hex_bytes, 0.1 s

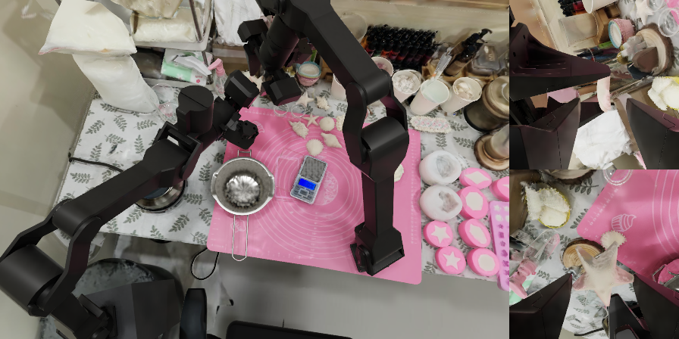R 4 575 400, -30 95 -1, 42 12 -90, 47. L -17 569 370, 56 31 77, -41 91 -7, 37. Camera 742, -1 95 32, 100 1 0

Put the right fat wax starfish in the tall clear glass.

80080080080080080080F8028008308008008009AB
